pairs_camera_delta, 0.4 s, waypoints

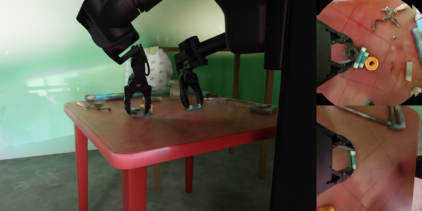R 163 6 1220, 19 98 -9, -82 11 -57, 71. L -86 27 1088, -5 85 52, 99 -4 16, 60. Camera 257, 0 -98 -20

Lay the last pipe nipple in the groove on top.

R: position x=-22 y=-45 z=-14 rotation rx=-0.1 ry=+5.4 rz=+0.9 grip=-41 | L: position x=+1 y=-22 z=-7 rotation rx=-0.3 ry=+0.0 rz=+0.0 grip=+1
